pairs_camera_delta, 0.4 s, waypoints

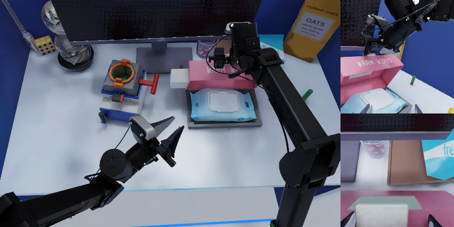R 202 -181 843, 0 -26 97, 100 0 0, 70. L 13 29 684, 74 -65 18, 61 54 -58, 41. Camera 851, 2 -46 -89

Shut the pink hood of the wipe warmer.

R: position x=-9 y=-5 z=+9 rotation rx=+1.4 ry=-2.1 rz=-0.2 grip=+1 | L: position x=+0 y=+0 z=+0 rotation rx=-0.1 ry=+0.0 rz=+0.0 grip=+1
